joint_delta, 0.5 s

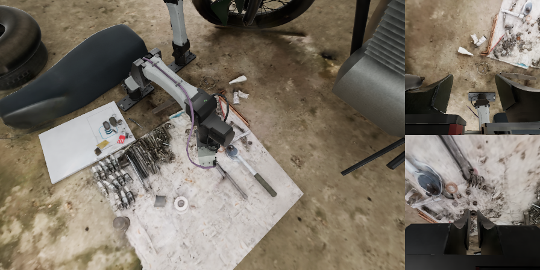R joints 0 135 128 -74 2 43, 469 -140 82, 15 -4 -99, -67 -74 -7, 12. L joints 10 87 125 -90 4 10, 281 209 362, 61 4 -79, 0 -100 -5, 87. Camera 667 -390 772, -30 34 -89, 74 67 0

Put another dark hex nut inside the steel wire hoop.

R742311204623503722488
